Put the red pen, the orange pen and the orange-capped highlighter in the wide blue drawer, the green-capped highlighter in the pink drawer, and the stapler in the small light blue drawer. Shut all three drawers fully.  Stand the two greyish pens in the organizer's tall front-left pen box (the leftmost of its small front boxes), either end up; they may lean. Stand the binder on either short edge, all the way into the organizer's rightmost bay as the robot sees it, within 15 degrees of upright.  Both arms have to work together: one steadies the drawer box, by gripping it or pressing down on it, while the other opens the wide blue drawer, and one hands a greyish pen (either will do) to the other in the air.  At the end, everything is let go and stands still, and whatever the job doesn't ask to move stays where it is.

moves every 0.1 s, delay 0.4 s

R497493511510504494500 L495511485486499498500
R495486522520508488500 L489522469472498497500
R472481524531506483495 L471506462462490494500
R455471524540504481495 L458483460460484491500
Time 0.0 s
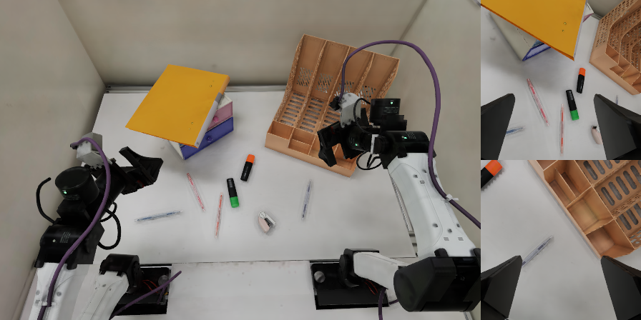C559 R566655355468571563587495549093 L441644336524528593584447495093

R436470517544499481492 L451466471467480492500
R427469514544496483495 L452463480474481494500
R424472511543495483492 L465469491484487496500
R422473509542494483495 L472469501494491499500
R420477506541493483492 L486479502499496500500
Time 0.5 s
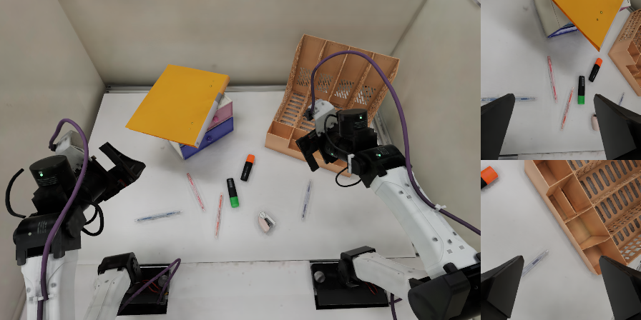C559 R553657357475562574580470552088 L427642329509554584580446527093

R420478503540492483495 L496486499
R420479501539490483492 L502491497
R420478499539489483495 L503493497
R419482499538488482493 L503492498
R417483500537488482500 L503491499502502501500
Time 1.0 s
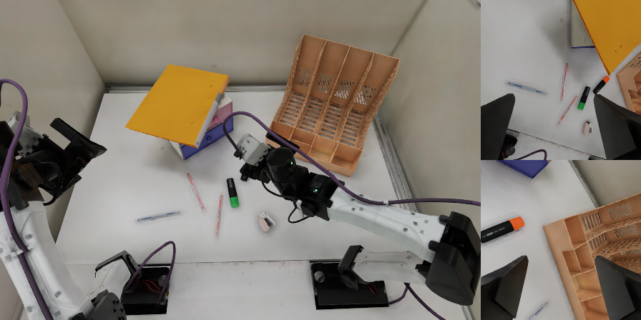C559 R516658354467535588554431548077 L412631329494567574570450551093

R413481505534487484495 L502491499502502501500
R410481507532486486500 L502491499502502501500
R413485515526487488500 L502491500502502501500
R414493522521487489500 L502491500503502501500
R426495533514490493500 L502491500503502501500
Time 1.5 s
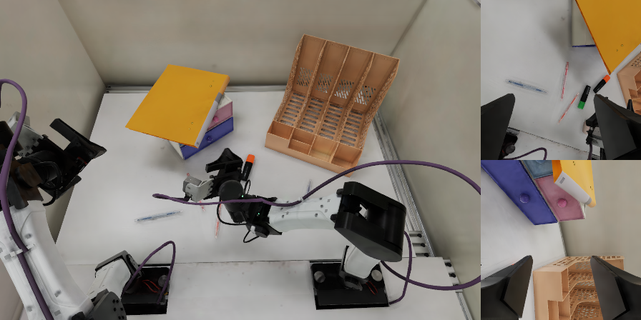C559 R483667351454517587515405527067 L412632329495568573570450551093

R437496542508493497500 L502491500503502501500
R454492549504497500500 L502491500503502501500
R465489554502500502500 L502491500503502500500
R477485544502502504500 L502491500
R484483533503502506500 L502493500
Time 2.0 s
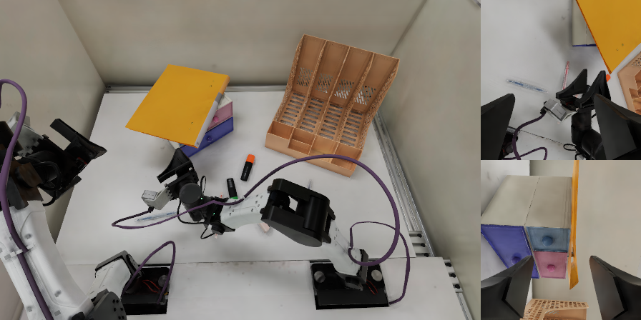C559 R450672357442507581495400504065 L412632329495568573570451551093

R491487518502501504500 L503496500
R494489510502500503500 L502497500
R497490507 L502497500
R498490507502500503500 L502497500
R498489507502500503500 L502497500
